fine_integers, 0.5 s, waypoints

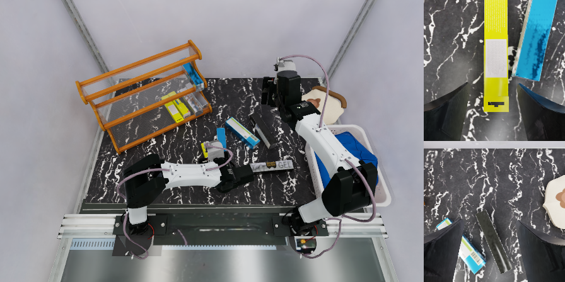R 438 -204 261, 90 2 -44, 2 -100 -1, 67. L 213 24 77, 77 24 -59, 30 -95 0, 61. Camera -170 9 941, 51 2 -86, 1 -100 -2
43831,-20440,26077,-26491,-207,-16568,6718,21284,2376,7679,-26555,-4052,-13372,6131

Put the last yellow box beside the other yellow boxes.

43830,-20441,26074,-26492,-207,-16567,6831,21313,2417,7539,-26526,-4094,-13520,6138
